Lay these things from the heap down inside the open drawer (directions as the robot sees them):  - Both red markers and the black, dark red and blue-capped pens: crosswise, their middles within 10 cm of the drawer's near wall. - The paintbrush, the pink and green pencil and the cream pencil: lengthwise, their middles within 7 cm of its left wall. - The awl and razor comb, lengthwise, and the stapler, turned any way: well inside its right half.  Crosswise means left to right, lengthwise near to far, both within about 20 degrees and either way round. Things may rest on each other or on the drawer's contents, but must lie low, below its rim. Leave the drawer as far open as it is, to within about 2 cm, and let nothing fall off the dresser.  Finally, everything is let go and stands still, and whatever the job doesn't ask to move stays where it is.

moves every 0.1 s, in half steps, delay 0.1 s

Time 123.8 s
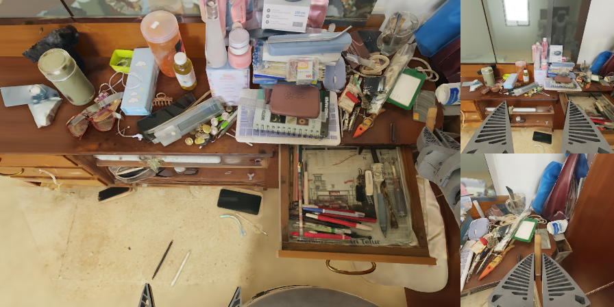C567 R603651317526562574595495470012e578607173 L483616243503537593600497498119e475564081

R456542383503484492490
R456556389494482494490e534518385
R457568394486482497490e532510407
R462582415481484500490
R466594433478486503490
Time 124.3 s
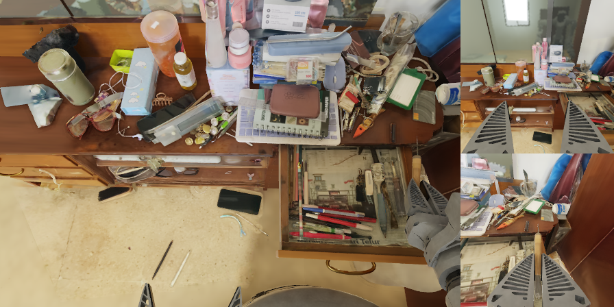C567 R596662291522563574598488482012e584613147 L483616243503537593600497498119e475564081

R470582464482492504490
R480564485485496505490
R485544501490498505490
R483534505492498504490
R482520504496498505490
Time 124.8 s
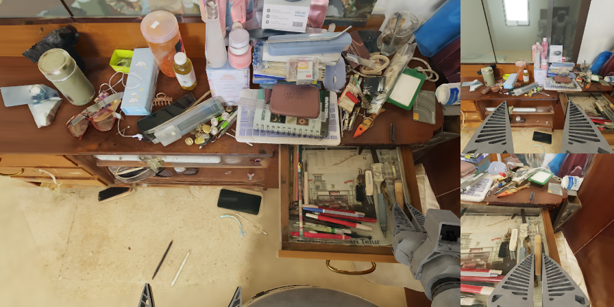C567 R593678284519572566598486487012e584613146 L483616243503537593600497498119e475564081

R485508501
R485506499
R485506499
R485506499
R485506499
R487506500
R487504500
R485504499
R485506499
R485506499
R487504500
R487504500
R490502499499498504514
R492500497499498504513
R491458495504496501512
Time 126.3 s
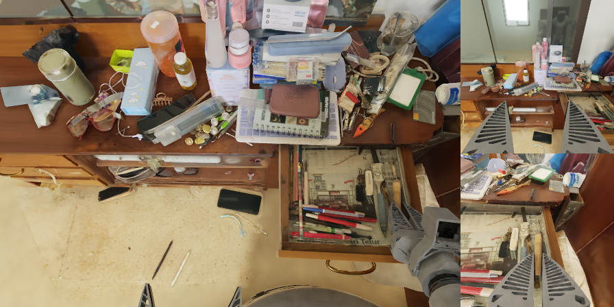C567 R593679285518573566598487487017e584613146 L483616243503537593600497498119e475564081

R491418495511496500500
R483408475513496498500
R486414455511498498500
R490418444511500498500
R489418441511500498500
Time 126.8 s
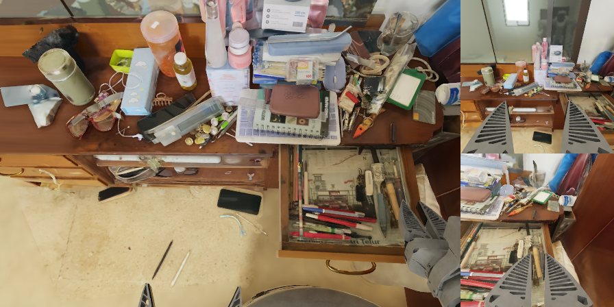C567 R590659280517567573599488488023e584613139 L483616243503537593600497498119e475564081

R493454459505500498500
R500490483
R502502494
hold
hold
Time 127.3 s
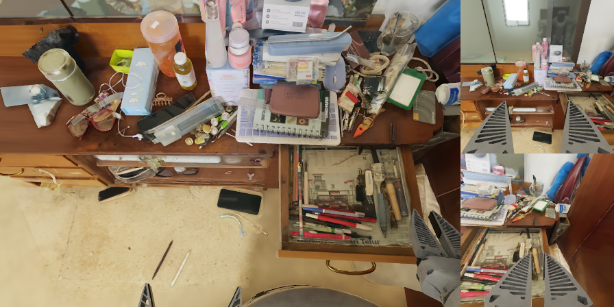C567 R589651274517564575599488488023e584611132 L483616243503537593600497498119e475564081

hold
hold
hold
hold
hold
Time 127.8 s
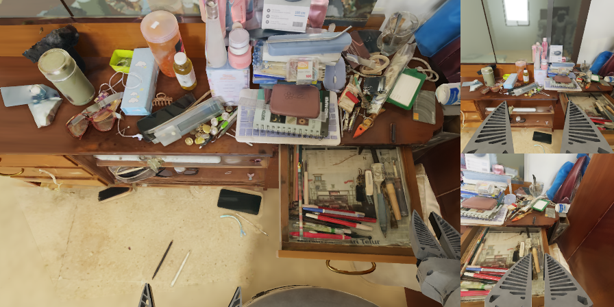C567 R589651274517564575598488488023e584611131 L483616243503537593600497498119e475564081

hold
hold
hold
hold
hold
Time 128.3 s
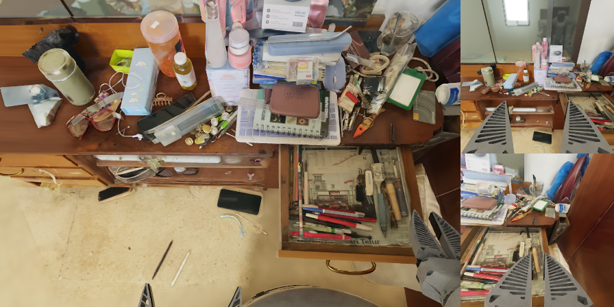C567 R589651274517564575598488488023e584611131 L483616243503537593600497498119e475564081

done
